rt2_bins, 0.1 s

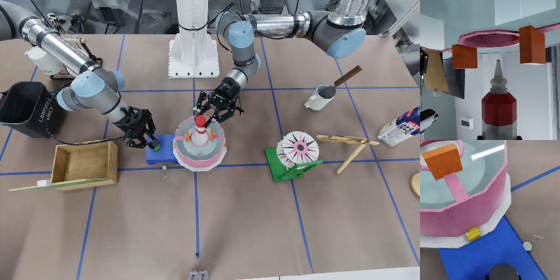R 527 -171 94, 24 44 -87, 88 -48 0, 28. L 525 19 252, 78 -63 -3, 63 78 2, 37. Camera 852 -1 823, -41 6 -91, 6 100 4

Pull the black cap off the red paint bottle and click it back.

0 128 128 128 128 128 128 254 128 128 128 128 128 128 255
